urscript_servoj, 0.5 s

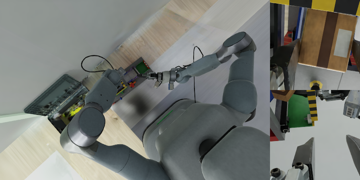R joints -21 32 -80 101 -34 -19 50, 389 -56 324, 70 72 1, 0 -1 100, 34. L joints -48 -81 122 -91 -83 33 19, 466 107 265, 6 7 -100, -100 -6 -6, 49. Camera 294 68 1283, 4 -4 -100, -68 -74 0
servoj([-0.3610, 0.5657, -1.4024, 1.7696, -0.5891, -0.3348, 0.8779]) # right
rq_move(168) # right
servoj([-0.8405, -1.4180, 2.1314, -1.5923, -1.4523, 0.5792, 0.3361]) # left
rq_move(132) # left

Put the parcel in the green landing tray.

rq_move(166) # right
servoj([-0.8310, -1.4295, 2.1424, -1.5843, -1.4600, 0.5687, 0.3282]) # left
rq_move(240) # left
